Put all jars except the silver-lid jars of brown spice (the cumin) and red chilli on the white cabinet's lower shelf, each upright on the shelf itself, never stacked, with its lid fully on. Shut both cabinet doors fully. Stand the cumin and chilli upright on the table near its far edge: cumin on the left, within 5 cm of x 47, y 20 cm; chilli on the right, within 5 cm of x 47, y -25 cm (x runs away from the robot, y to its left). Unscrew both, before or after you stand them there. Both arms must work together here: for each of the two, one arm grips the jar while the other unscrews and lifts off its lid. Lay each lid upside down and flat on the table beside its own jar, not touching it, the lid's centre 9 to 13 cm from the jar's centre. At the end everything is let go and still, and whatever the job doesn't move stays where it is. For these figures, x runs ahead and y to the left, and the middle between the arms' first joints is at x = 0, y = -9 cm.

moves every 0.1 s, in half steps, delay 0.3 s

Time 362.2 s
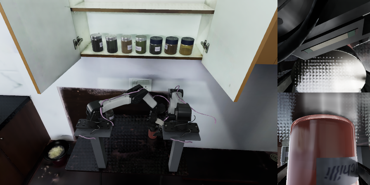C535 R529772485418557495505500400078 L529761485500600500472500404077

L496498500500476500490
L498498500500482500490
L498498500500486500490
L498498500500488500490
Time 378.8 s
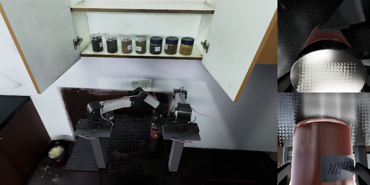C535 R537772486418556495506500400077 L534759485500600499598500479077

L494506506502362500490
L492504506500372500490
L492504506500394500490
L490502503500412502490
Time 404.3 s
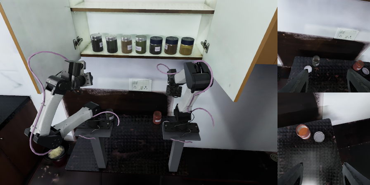C535 R562665481518580556596497473040 L425610445511537592599484494040

R543380358514510495485 L446434427521506483485
R547384356520508497483 L444436427525506483483
R551386356524506497491 L444436427527506481491
R553388359530504498500 L444438425529508481500
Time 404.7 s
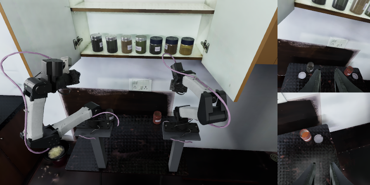C535 R566638460519570569595504469005 L416596431519522596596474487005

R553388363536502498500 L446438425531510482500
R553390367540500498500 L448442425533512482500
R555390367546500498500 L450444425533514482500
R553392367550496499500 L452450427535518484500
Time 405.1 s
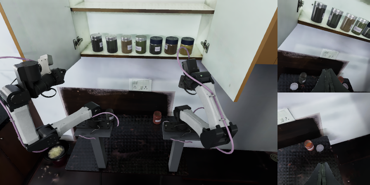C535 R572616440517553583595513472000 L406585419524502597591464478000

R549392366554492499500 L452452429537522486500
R551394368556486499500 L455460440535526488500
R551394370560480499500 L459466448533528490500
R554404377562472501500 L460472456530530492500
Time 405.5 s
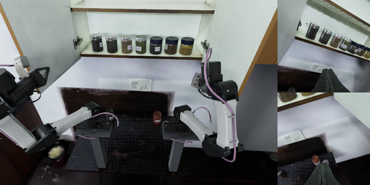C535 R579598421514530594595524478000 L397577408529482594584458466000

R558414383562464503500 L460476462528530491500
R561434403558454507500 L459480470526532491500
R562446419554448507500 L459482476526534491500
R565462441548442508500 L459486484524538493500
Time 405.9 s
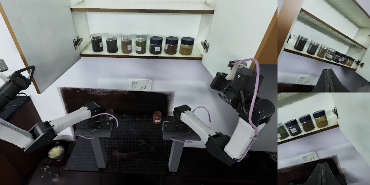C535 R590578398498491600594533505000 L387571400541462583572457445000

R569470447548438508500 L456488490526538493500
R568480465544436510500 L458490494524538493500
R565486477540436508500 L464492500522536495500
R553492487534446508500 L470492498518530495500
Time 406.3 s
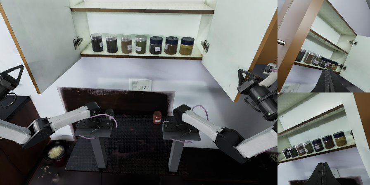C535 R603570390471464589583536542000 L378570400552450569556459428000

R547496486530456508500 L478494497516524497500
R525500487522472503500 L490496495512516501500
R517502479518482503500 L498496492510508503500
R509504476514492501500 L505496490508504504500
